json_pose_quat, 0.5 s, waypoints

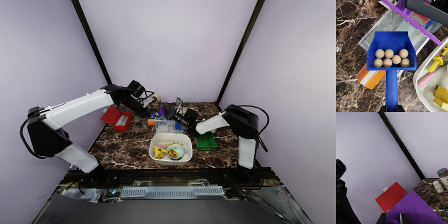R 328 34 251, 57 79 24, 75 -36 -56, 16. L 274 135 238, 32 -41 -86, -79 -62 -1, 12. Camera -170 14 643, 76 -1 -65, -1 -100 0
{"right": {"position": [0.328, 0.034, 0.251], "rotation": [0.555, -0.607, -0.103, -0.560], "gripper": 0.016}, "left": {"position": [0.274, 0.135, 0.238], "rotation": [0.116, 0.866, -0.422, 0.243], "gripper": 0.012}}

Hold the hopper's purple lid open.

{"right": {"position": [0.328, 0.034, 0.252], "rotation": [0.559, -0.602, -0.103, -0.561], "gripper": 0.011}, "left": {"position": [0.272, 0.135, 0.239], "rotation": [0.071, 0.887, -0.432, 0.150], "gripper": 0.000}}
